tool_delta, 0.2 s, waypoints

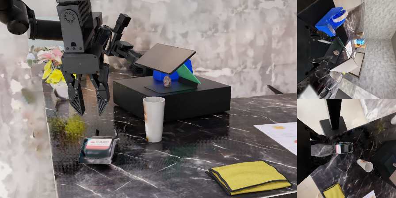R -137 249 835, 4 95 31, 99 -1 -11, 39. L -3 241 1402, 76 39 -53, -52 -15 -84, 55. Camera 416, 0 26 97, 100 1 0

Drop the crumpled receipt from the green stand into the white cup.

R500500500500500500501 L497503506494501503499
